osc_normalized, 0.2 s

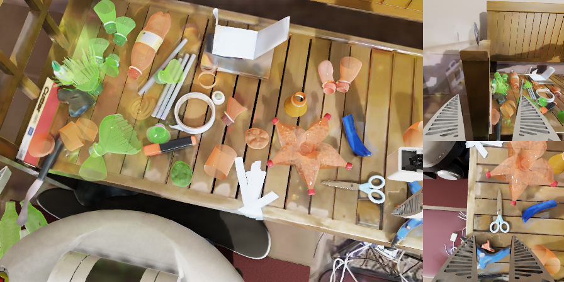R 484 -479 93, 0 1 -100, 100 7 0, 73. L 341 264 206, 94 1 -35, 1 -100 0, 119. Camera 293 -155 809, 28 6 -96, 22 -98 0

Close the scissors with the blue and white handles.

[0.000, 0.001, -0.003, 0.000, 0.000, 0.000, -0.25, 0.000, 0.000, 0.000, 0.000, 0.000, 0.000, -0.98]
